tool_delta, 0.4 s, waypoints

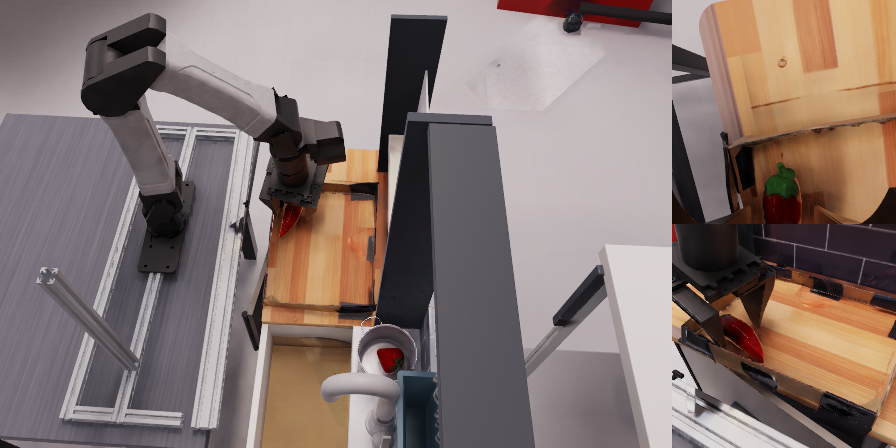R -80 915 587, 4 98 20, 97 1 -23, 56. Camera 934, 0 85 53, 100 -1 0

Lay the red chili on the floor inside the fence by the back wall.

R500500500500500500460
